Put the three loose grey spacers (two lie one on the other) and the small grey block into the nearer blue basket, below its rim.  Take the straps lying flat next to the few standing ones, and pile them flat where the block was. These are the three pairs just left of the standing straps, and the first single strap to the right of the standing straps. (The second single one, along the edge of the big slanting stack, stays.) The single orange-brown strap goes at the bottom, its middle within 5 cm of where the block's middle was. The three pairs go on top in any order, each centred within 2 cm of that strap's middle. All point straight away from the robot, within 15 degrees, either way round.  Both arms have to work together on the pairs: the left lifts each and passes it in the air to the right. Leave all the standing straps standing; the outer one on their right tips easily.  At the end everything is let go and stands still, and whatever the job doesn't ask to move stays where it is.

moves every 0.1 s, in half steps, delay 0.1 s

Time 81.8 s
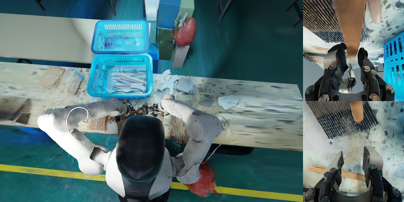C570 R496749315448585501496497600038e553635269 L466749316541591509476501597021e402630274

L538498495502522500490e535498512
L512500501e520494503
hold
hold
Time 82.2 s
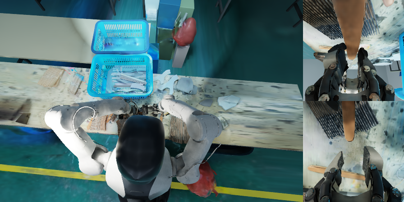C570 R496749315448585501496497600038e553635269 L473748315542591504489501599021e408631276

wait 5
R479504493
R459508489
R451510483
R455510483
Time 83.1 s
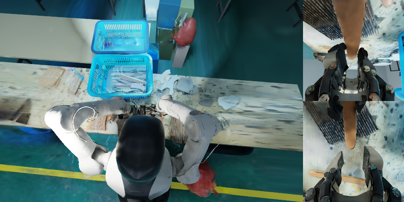C570 R491749315448585501496496600038e550635269 L473748315542591504489501599021e408630276

R461506489e491508511
R468504494e497508510
R480500497500500502468
R494500498500498500469
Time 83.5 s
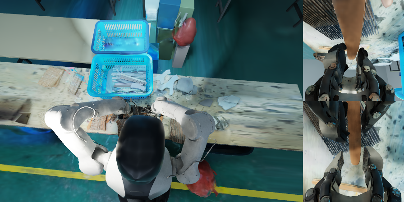C570 R484750313448585501496496600032e547637271 L473748315542591504489501599021e408630276

R500502498498500500481
R500502496498500500487
R500502496498500500487
R500502496500498500487
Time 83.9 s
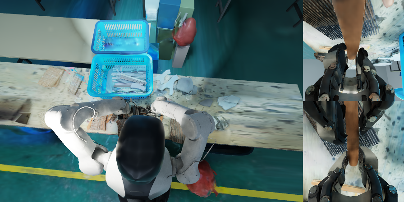C570 R484750313448585501496496600020e547637271 L473748315542591504489501599021e408630276

R500502496
R500502496
R500502496
R500502496
R500500496
R500500496
R500502496
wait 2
L500498502500500500514
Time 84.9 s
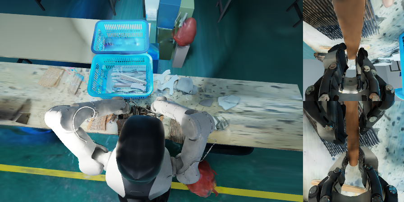C570 R484750313448585501496496600020e547637271 L473748315542591504489501599021e408630276

L500498502500500500514
L500500500500500500510
L502500498
hold
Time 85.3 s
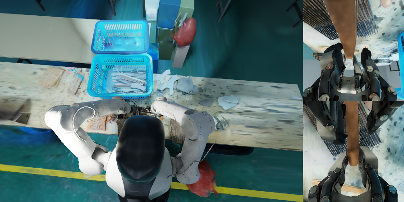C570 R484750312448585500495497600020e547637271 L472748315542591504489500599034e407630276

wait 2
L468486496
L433472495
R538504505500494500490 L428480501496482500540
R575510507500486500490 L440492506492466499540
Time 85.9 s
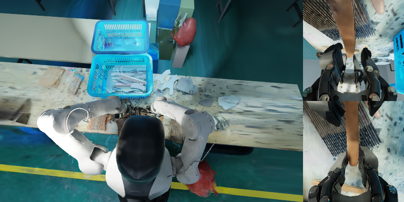C570 R485751312448585499493496600020e549637271 L465745315542591504487501599040e402629271

R575512513500480500490 L444502508490460499539e488490477
R555510512500470502490e562534522 L443506510490458499520e491492481
R541508515500464502490e558542528 L443510512490458499508
R533508514500464502490 L445512512488458499500
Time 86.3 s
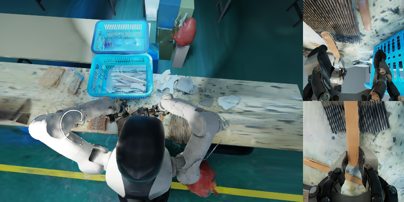C570 R499753313450586488472497596020e558642274 L453745317541591510459508591085e398627266

R529508514500462502490 L449516512488460499500
R531510516500460502490 L451518513490460497500
R531510518500460502490 L451528519491462489500
R529510514500462502490 L449538524491462483500
